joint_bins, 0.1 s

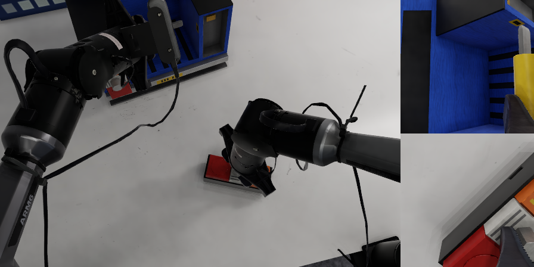R joints 46 104 -71 -1 62 119, 232 -55 69, -1 -1 -100, -95 -31 1, 31. L joints -23 99 -87 -15 30 82, 455 66 249, 67 -43 -61, -70 -8 -71, 16. Camera 91 66 683, 36 -9 -93, -24 -97 0

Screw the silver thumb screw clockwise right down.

128 128 128 128 128 128 79 128 128 128 128 128 128 0
